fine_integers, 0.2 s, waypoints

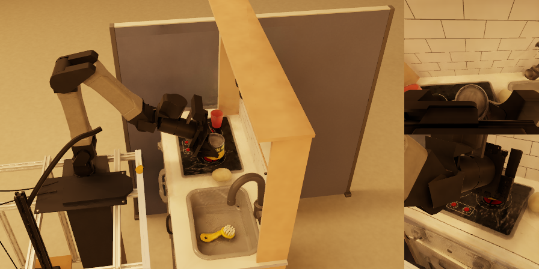R 413 -32 105, 92 -8 -38, -8 -100 1, 61. Camera 229 -1079 1074, 11 75 -65, 99 -14 0
41331,-3202,10510,25632,-983,17208,6123

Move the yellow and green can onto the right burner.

40495,-3218,9285,25894,-878,16943,3570
